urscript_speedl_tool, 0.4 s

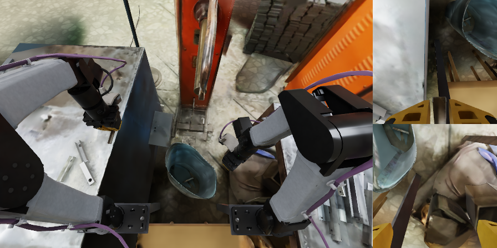R 207 683 160, 0 100 0, 77 0 64, 73. L -260 489 222, 4 99 -14, 100 -4 1, 13. Camera 560, -1 90 43, 100 1 0

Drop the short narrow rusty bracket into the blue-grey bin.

speedl(in_tool([0.000, 0.000, 0.000, 0.00, 0.00, 0.00]), a=5) # right
rq_move(52) # right
speedl(in_tool([0.030, 0.200, 0.213, 0.05, -0.23, 0.69]), a=5) # left
rq_move(255) # left
